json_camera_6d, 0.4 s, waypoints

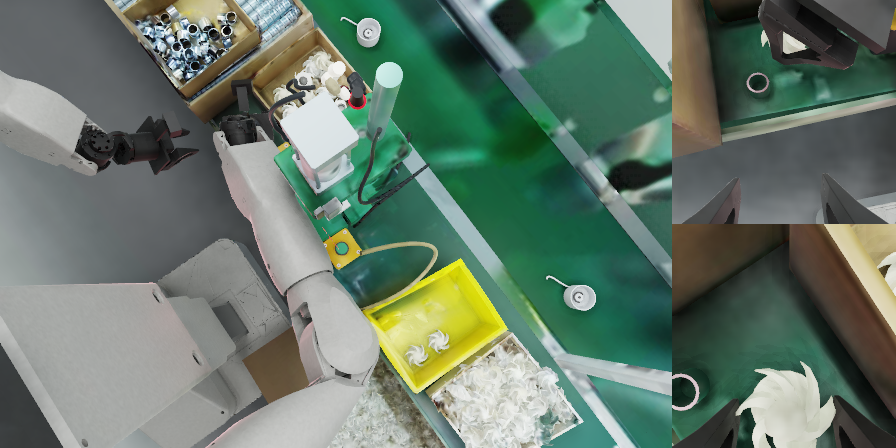R -189 -224 1124, -3 -29 96, 100 -9 1, 51. L -324 -179 1073, 63 -21 75, 42 90 -10, 45. Camera 1117, -1 -11 -99
{"right": {"position": [-0.189, -0.224, 1.124], "rotation": [-0.080, -0.954, -0.289, 0.996, -0.086, 0.006], "gripper": 0.051}, "left": {"position": [-0.324, -0.179, 1.073], "rotation": [0.658, -0.376, -0.652, 0.418, 0.903, -0.100], "gripper": 0.045}}

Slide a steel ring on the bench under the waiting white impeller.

{"right": {"position": [-0.187, -0.225, 1.122], "rotation": [-0.078, -0.953, -0.292, 0.997, -0.083, 0.006], "gripper": 0.066}, "left": {"position": [-0.324, -0.179, 1.073], "rotation": [0.662, -0.375, -0.649, 0.416, 0.904, -0.097], "gripper": 0.045}}
